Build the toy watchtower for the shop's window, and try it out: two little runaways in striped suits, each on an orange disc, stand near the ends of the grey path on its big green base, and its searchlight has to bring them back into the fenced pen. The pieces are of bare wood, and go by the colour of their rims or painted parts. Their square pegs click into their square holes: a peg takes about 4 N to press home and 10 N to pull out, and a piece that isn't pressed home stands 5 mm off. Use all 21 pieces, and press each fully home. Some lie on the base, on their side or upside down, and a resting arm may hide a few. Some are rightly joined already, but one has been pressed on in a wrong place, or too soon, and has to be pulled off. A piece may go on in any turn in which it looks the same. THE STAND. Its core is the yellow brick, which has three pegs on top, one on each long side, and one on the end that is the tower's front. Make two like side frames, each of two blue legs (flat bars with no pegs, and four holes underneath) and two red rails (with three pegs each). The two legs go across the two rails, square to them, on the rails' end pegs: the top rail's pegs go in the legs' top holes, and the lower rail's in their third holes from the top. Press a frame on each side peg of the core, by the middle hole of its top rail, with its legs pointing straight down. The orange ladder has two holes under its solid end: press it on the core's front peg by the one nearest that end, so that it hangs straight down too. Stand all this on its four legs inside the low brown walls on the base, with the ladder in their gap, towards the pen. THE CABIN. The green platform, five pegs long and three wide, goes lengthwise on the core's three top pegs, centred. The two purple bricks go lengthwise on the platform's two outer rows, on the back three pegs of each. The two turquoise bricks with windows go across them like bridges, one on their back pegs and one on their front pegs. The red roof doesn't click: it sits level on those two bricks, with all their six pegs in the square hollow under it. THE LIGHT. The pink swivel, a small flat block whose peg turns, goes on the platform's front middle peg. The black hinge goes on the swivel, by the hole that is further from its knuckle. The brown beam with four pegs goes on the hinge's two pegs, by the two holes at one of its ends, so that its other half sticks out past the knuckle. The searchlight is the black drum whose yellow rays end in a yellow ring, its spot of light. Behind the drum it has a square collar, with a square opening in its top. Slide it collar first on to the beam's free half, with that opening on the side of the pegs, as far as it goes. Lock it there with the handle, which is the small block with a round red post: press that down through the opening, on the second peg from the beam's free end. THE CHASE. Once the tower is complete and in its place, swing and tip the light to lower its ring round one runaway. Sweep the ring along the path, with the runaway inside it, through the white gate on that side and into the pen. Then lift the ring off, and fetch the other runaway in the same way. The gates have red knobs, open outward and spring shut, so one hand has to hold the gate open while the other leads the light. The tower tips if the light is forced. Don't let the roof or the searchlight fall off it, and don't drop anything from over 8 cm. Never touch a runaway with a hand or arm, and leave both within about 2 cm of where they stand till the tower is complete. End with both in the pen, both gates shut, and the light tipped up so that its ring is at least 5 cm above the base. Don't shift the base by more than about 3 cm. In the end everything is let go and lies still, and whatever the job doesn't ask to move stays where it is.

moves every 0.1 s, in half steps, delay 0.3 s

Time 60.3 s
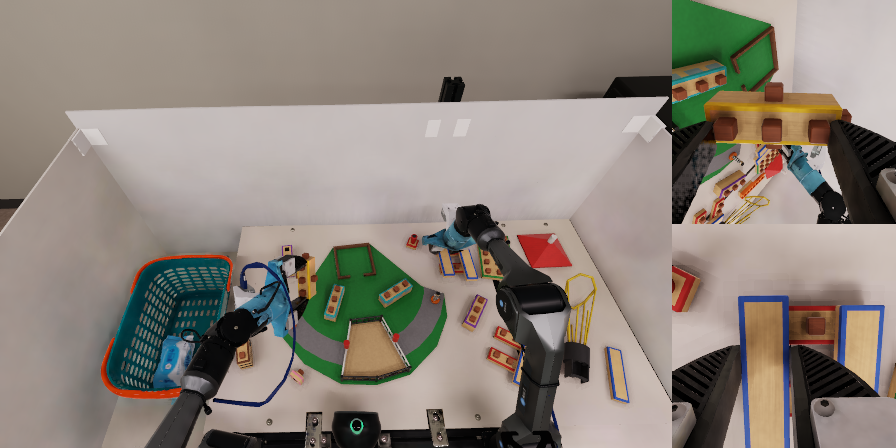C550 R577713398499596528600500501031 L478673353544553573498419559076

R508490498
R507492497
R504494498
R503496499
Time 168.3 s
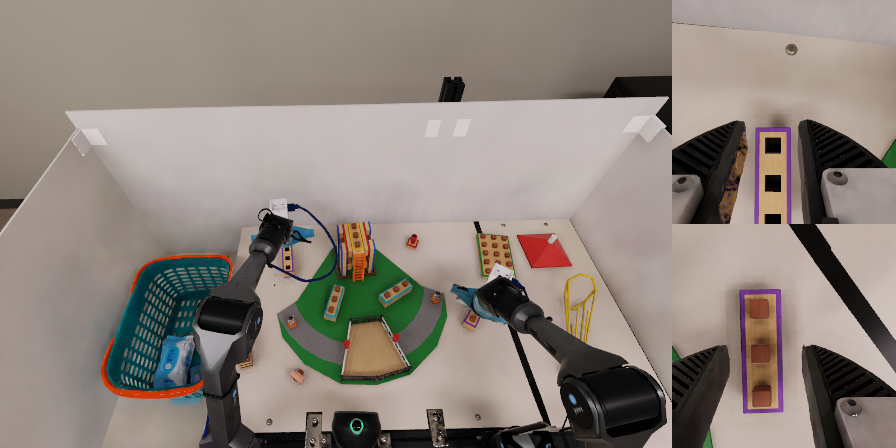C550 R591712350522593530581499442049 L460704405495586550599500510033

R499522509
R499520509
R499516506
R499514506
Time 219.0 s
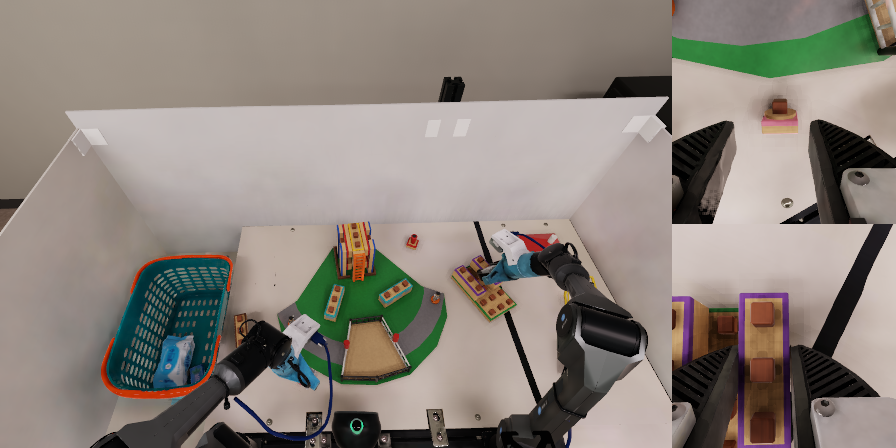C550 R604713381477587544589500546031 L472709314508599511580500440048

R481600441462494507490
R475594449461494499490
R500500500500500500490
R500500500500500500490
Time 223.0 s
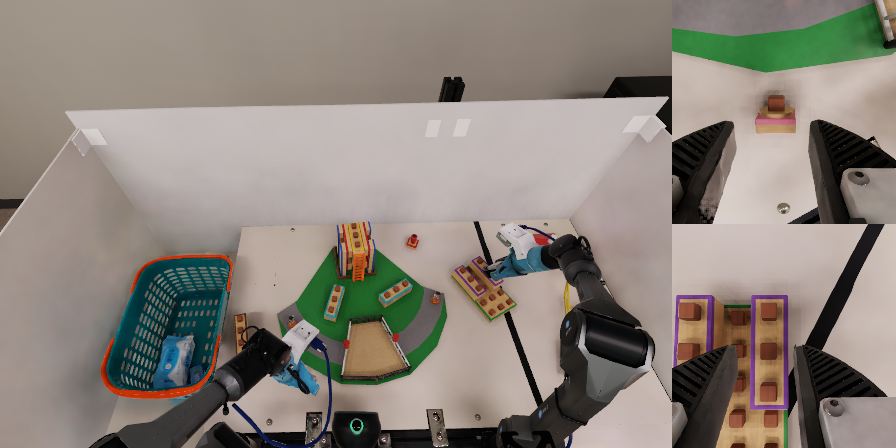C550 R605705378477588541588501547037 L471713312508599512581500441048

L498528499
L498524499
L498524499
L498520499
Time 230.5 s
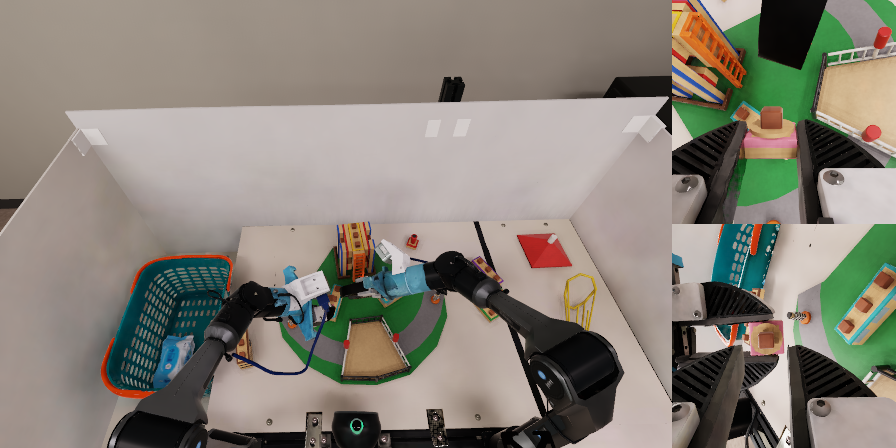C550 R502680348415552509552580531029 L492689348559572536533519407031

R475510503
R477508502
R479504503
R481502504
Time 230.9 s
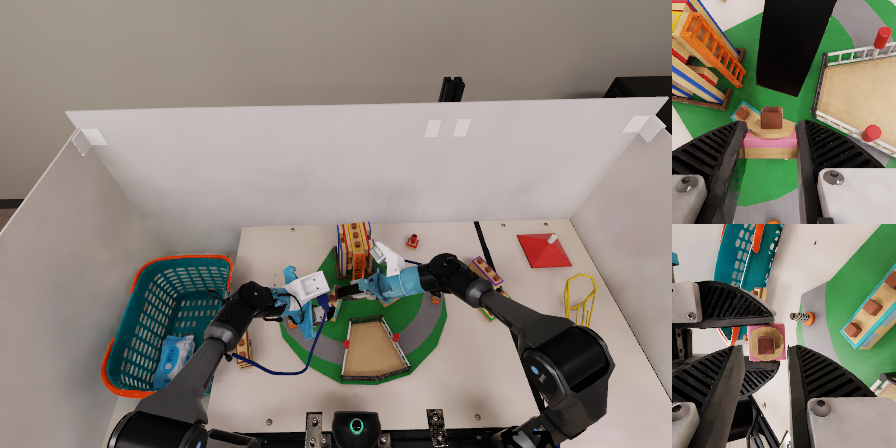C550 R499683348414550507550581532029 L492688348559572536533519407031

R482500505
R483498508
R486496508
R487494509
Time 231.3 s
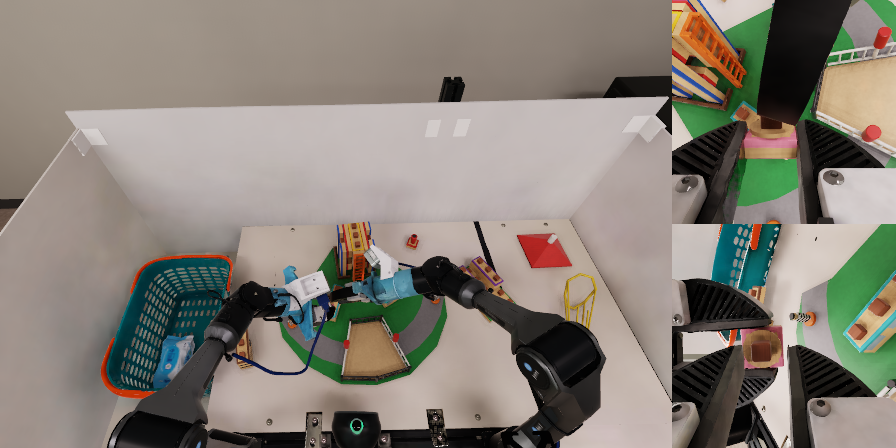C550 R496685347414550507550581532029 L492688348559572536533519407031

R491490506
R492490505
R494490506
R494490506
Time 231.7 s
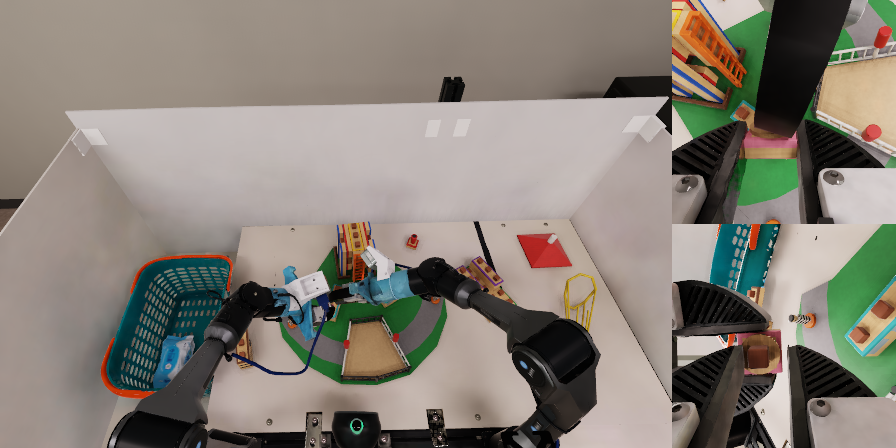C550 R494686347414550507550581532029 L492689348559572536533519407031

R494490506503500502471
R495492504503500502472
R497496501502500501485
R499500502500500500488 L503498502
R499498502500500500488 L502498501
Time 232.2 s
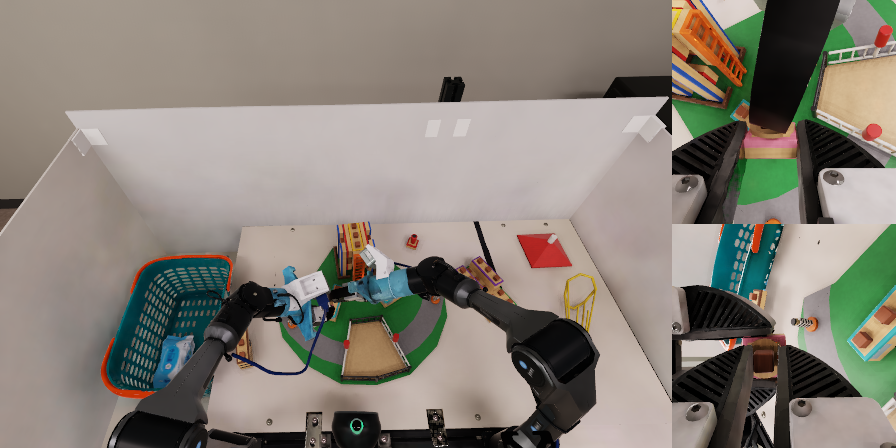C550 R494685348414550508549581532014 L491689348559573536533519408031

R499498502500500500488
hold
hold
hold
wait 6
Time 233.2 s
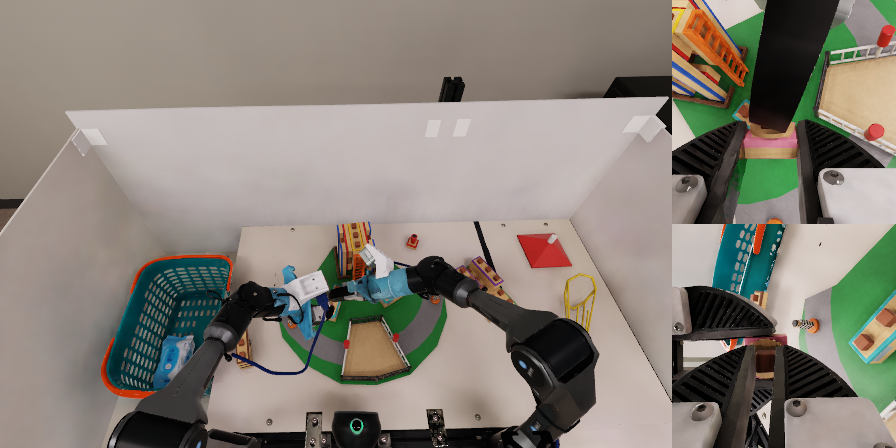C550 R493685348414550508549581533012 L491689348559572536533519408031

hold
L501500498498502499519
L501500498500502500519
L491488492500502500517
L478480491
R503502499 L460462484
R503502499 L444450479
R534508502501500494490 L451464484
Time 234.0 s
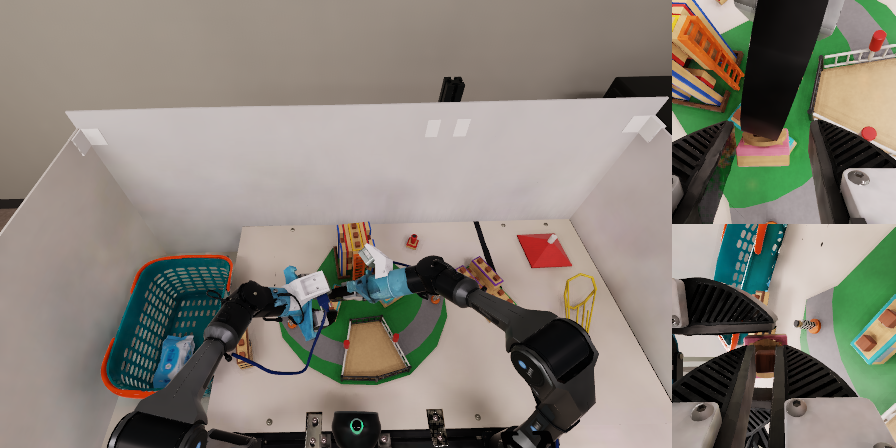C550 R493685348413550508549581533012 L492687347560572534532518407048

R563514504503500488490 L464480489
R564514503504500486490 L476496497
R574514499503500483490 L477496500500496504500
R579516495503498481490 L474492500501494503500
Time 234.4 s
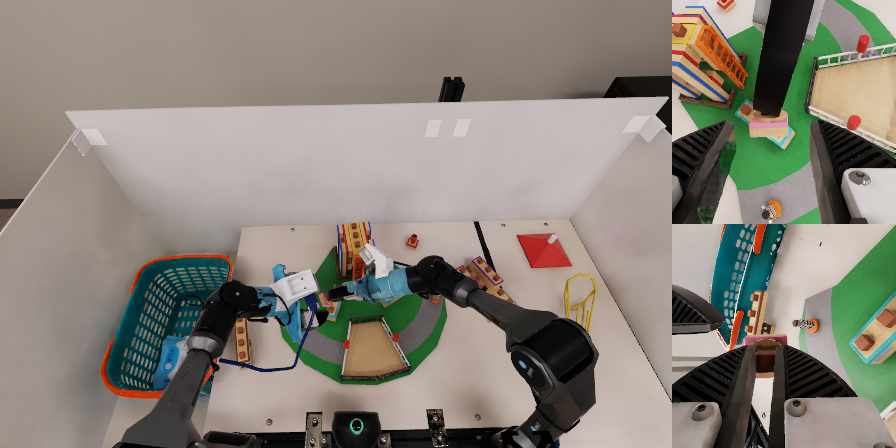C550 R495685349414551508550580533012 L487680343561571534531519407049

R589518494503498481490 L473488497501494503500
R595520496502498478490 L465498495497486505500
R595520496502500478490 L458510495492476505500
R595518496503500476490 L453520496490468505500
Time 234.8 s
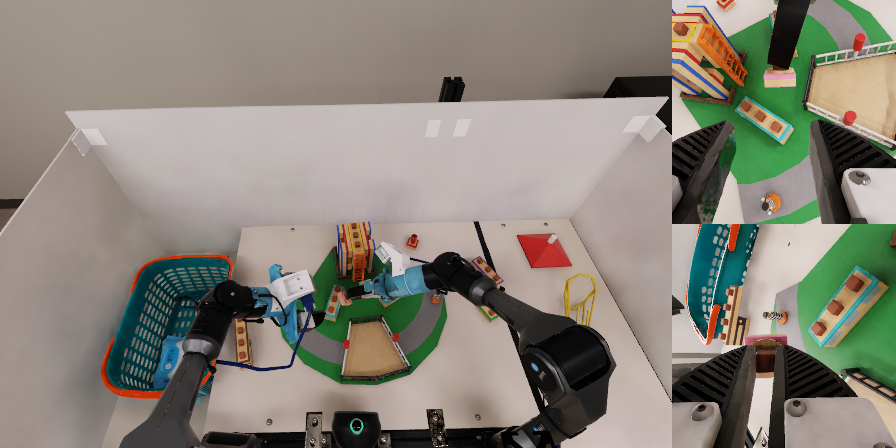C550 R506687350419558510557574535012 L486678342561571534531518407049

R595520496505498477490 L451528495487464506500
R595520496505498477490 L451532495487464506500
R596520494502498478490 L449530499488462504500
R594520493502498478490 L448528500490462505500
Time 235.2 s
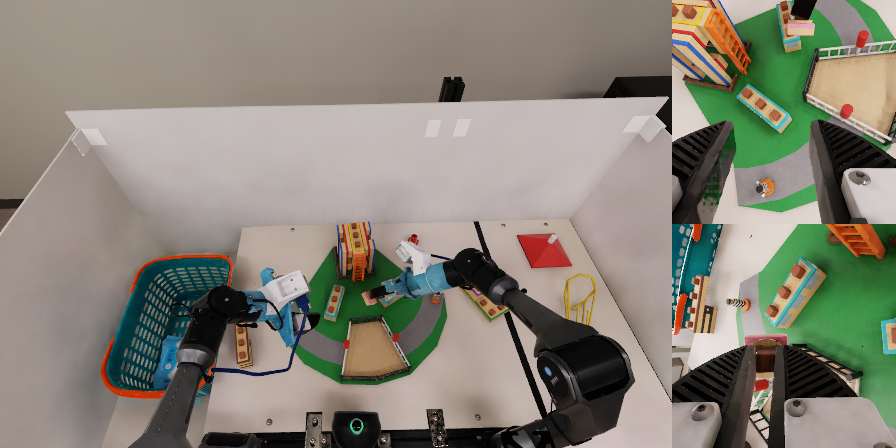C550 R521689351426567512566566537012 L482678340557573536539515409049

R594520493505498477490 L448526500490460505500
R593520495505498477490 L448526500491460506500
R565514494503498483490 L457520504495472504500
R566514492502498485490 L460520503495472504500
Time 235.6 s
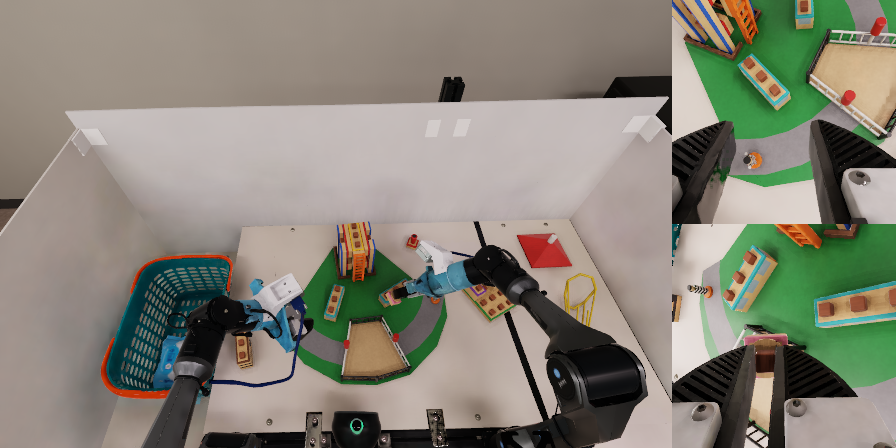C550 R536692352435575514573557539012 L477681338550577539554508416049

R573514494503498483490 L460522501494472506500
R588516496504498479490 L453524499491466506500
R565514494503498483490 L461520502494474506500
R565512494503498483490 L463518503495474504500
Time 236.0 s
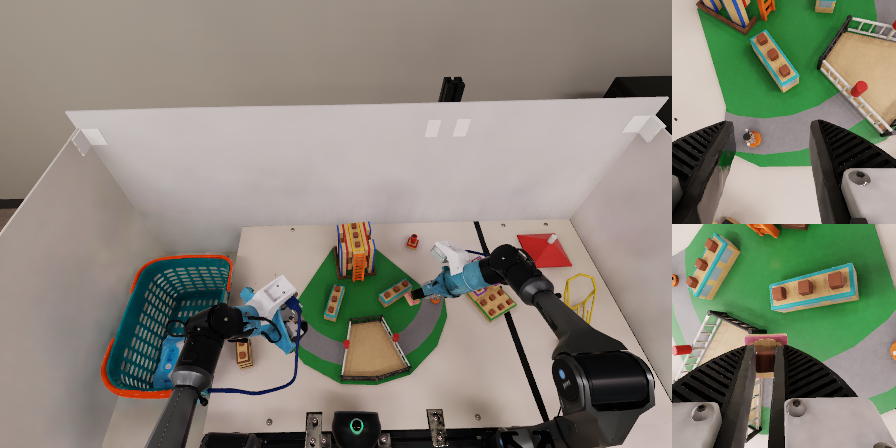C550 R548694353442580516578548540012 L472684337543580542565504424049

R573512496503498483490 L460520501494470506500
R588514496504498479490 L453522499494466506500
R564510495502498485490 L463518503497474505500
R565510498503498483490 L463518503497474505500
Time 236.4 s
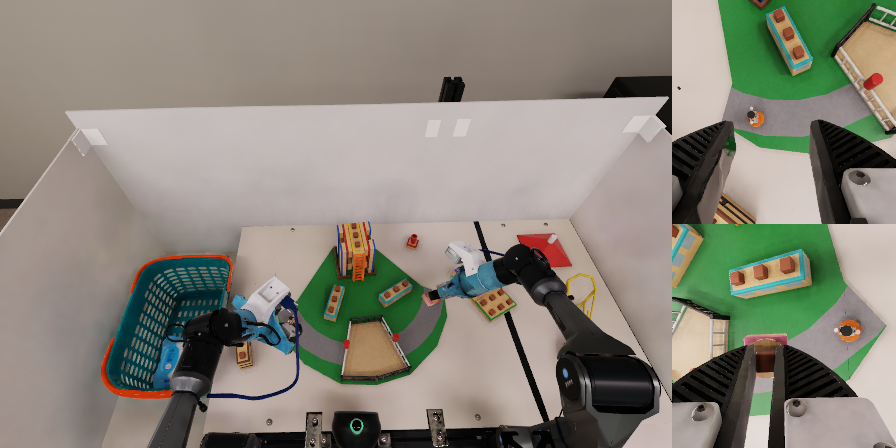C550 R561696353450585518582539541012 L467687335536583543576500435049

R573508501504498482490 L461518502494472506500
R588512503507498478490 L456520498494468506500
R566508501505498484490 L464516501497476505500
R567508502503498483490 L463518498497476505500
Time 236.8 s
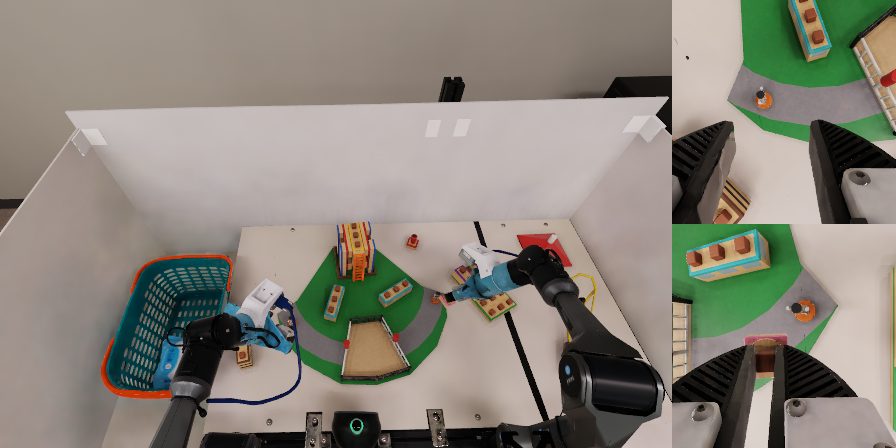C550 R570698353457588518585532542012 L464689334530585543583498445049

R575510505504498482490 L461518499494472506500
R591514505504500479490 L455522496491468506500
R567512502503500483490 L463516498496476507500
R570512506505500484490 L463520495494476506500
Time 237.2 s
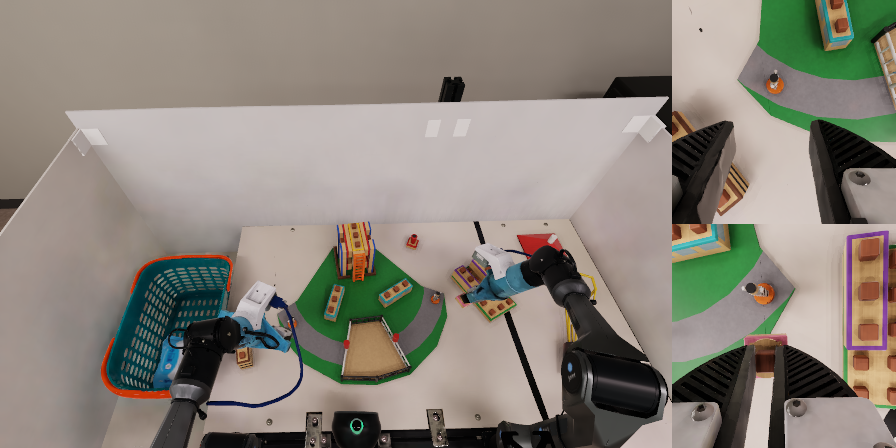C550 R581700353465591520587524544012 L460691333523588542590497456049

R577514508505500484490 L461522494492474505500
R593516506504500482490 L456526491490468505500
R570512506504500486490 L464522494492476505500
R562526503504498482490 L459526491490472505500
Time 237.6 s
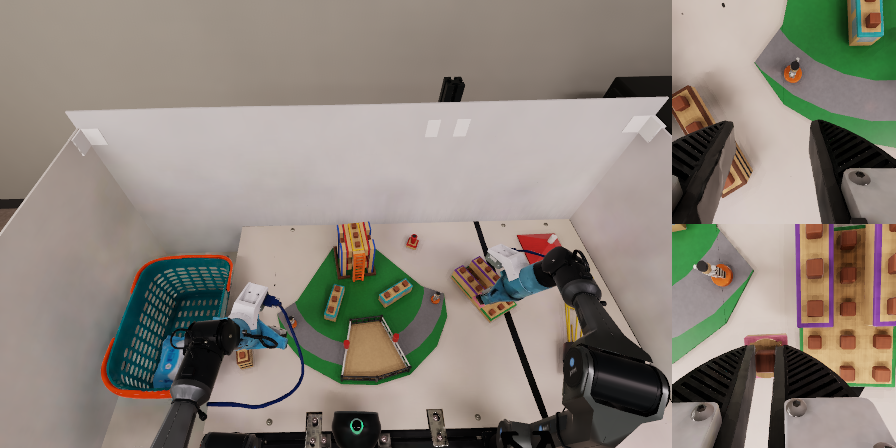C550 R592701354472594521588516544012 L455693332517590541595497469049

R558536506506498480490 L454528490487470506500
R557542503504500479490 L453528489487468506500
R540534497501500487490 L449532487486466508500
R520520494500500493490 L452532486487466506500
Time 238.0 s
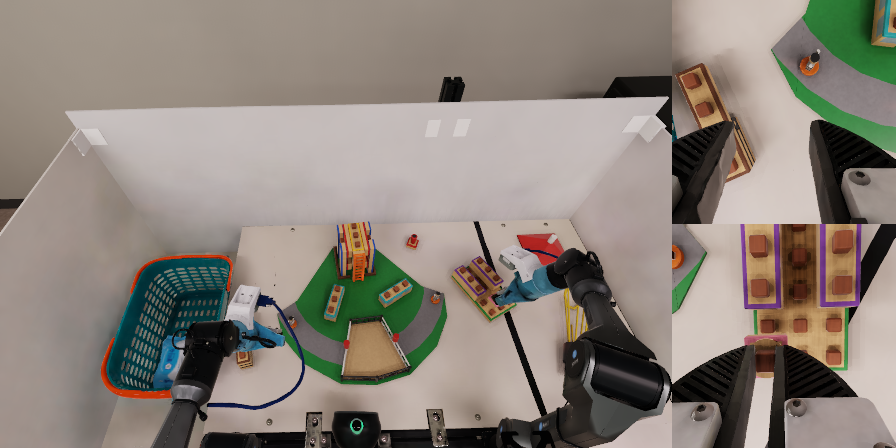C550 R603704355480595524589507545012 L452695331511591539598496483049

R509512494 L452530486487468506500
R506508494 L463524491490478505500
R506508494 L468522491490482505500
R506508494 L469520493491482506500
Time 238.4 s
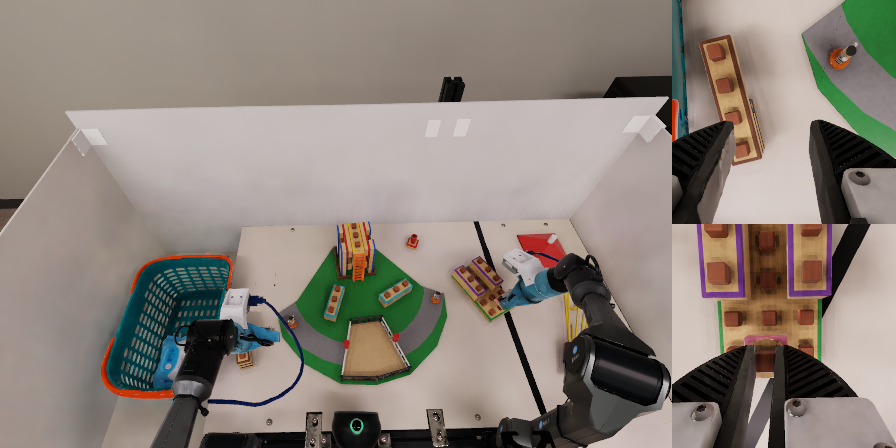C550 R608708356486596526589501545012 L446698329504594535600496500049

R504508493 L467520493491482506500
R503506495 L467520493492482505500
R502502497 L467518493492482505500
L469518493492482505500
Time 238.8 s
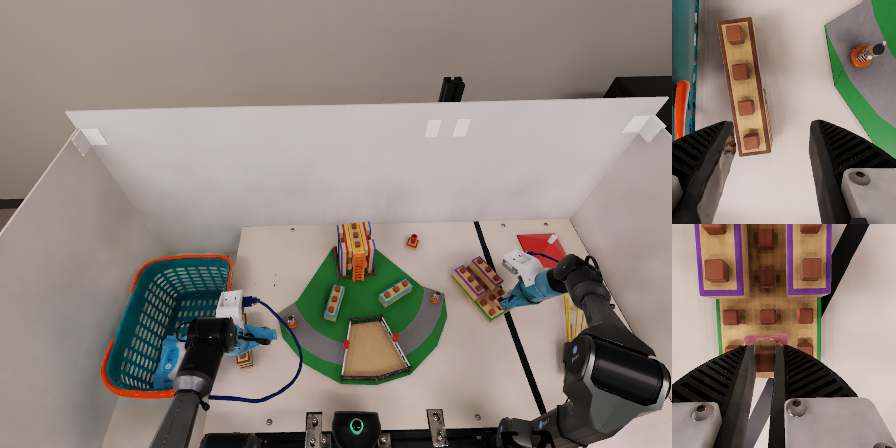C550 R608708355487596526589500545013 L443700328500595531599497510049

L474516493494488506500
L479514496496492507500
L481512497497496505500
L483512497497498505500
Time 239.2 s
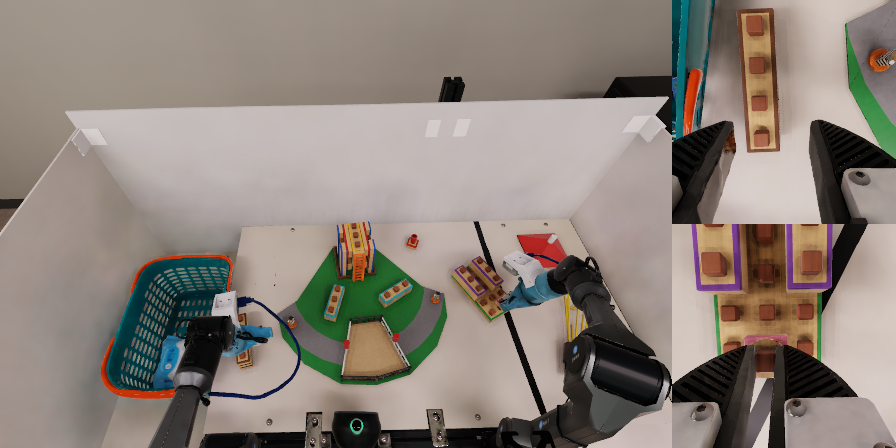C550 R609709355487596525589500545013 L441701327497596528598497519049

L485510498
L485510498
L487510499
L491506499
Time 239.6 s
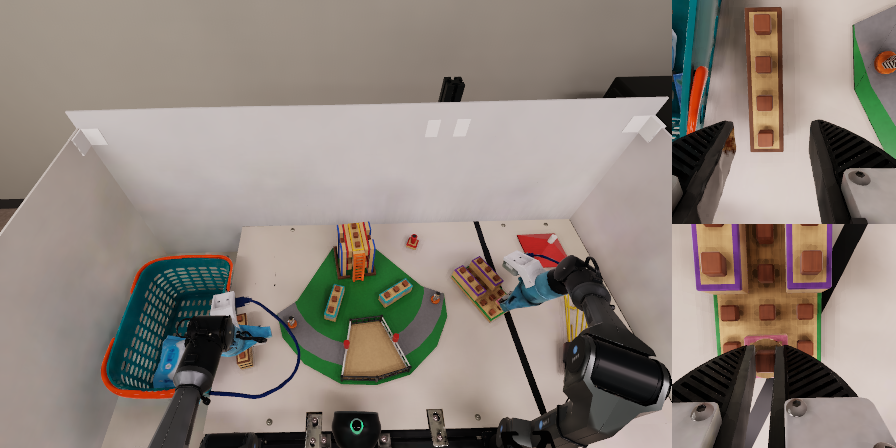C550 R609709355487596525589500545013 L440701327496596527598498521049

L496502502
L499500506
L500498504
L500498504
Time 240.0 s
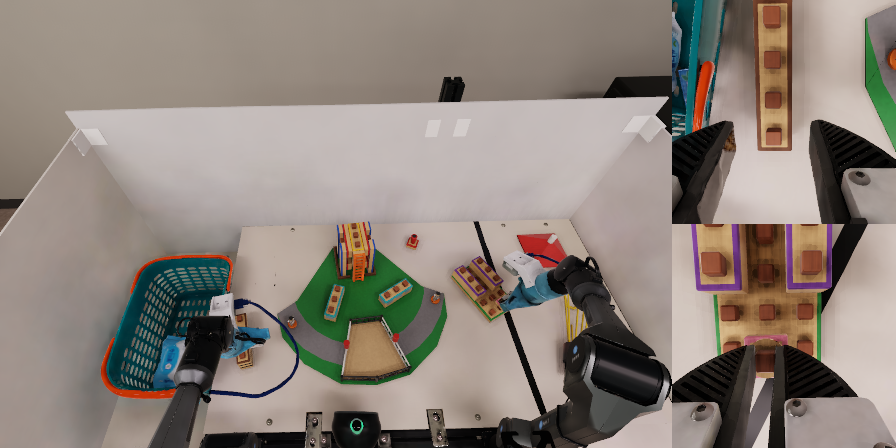C550 R609709355487596525589500545013 L438703326495597525598500521049

hold
hold
R497506501498506499490
R496510502494510499490
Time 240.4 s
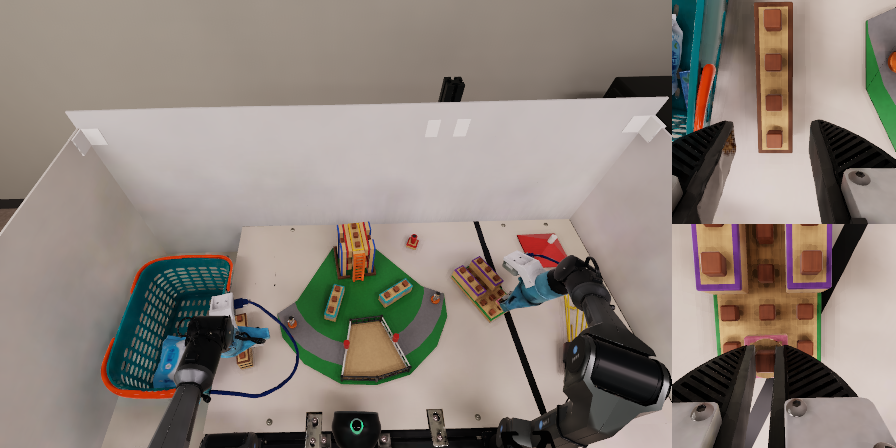C550 R609709355487596525589500545013 L438703327494597525598500521049

R496510502496508500490
R495508504498506499490
R497502505
R497502505
R496502502
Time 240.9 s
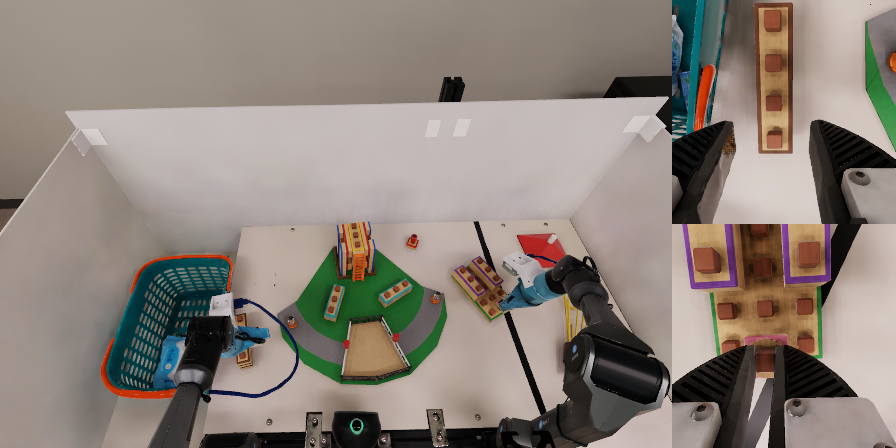C550 R609710354488597524591501542013 L438703327494597526598500521049

R496502502
R496502502
hold
hold
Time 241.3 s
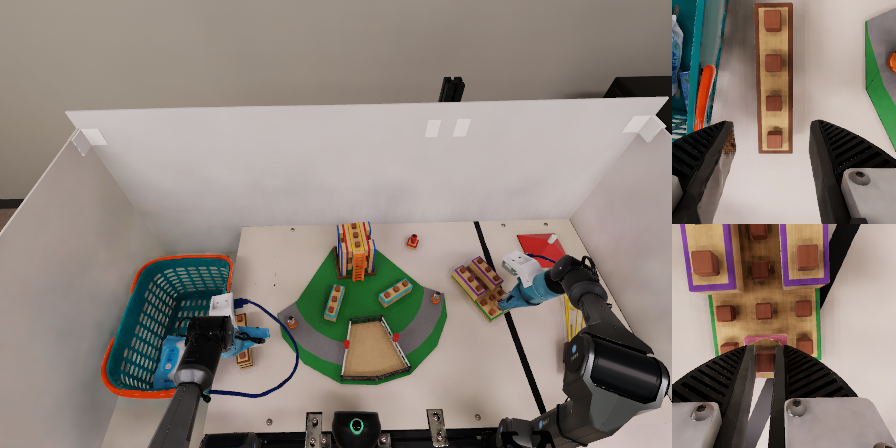C550 R609710355489596524591500542013 L438703327494597526598500521049

hold
hold
R499504497497500501490
R499506497
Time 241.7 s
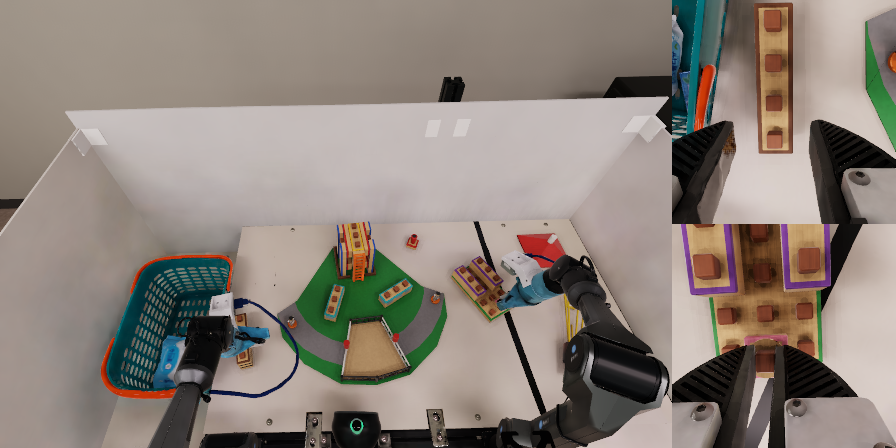C550 R608710355489596524591500541013 L438703327494597526598500521049

R498508496496502502490
R497510498
R498508496
R498506496
R495502497502500501490
R493502496
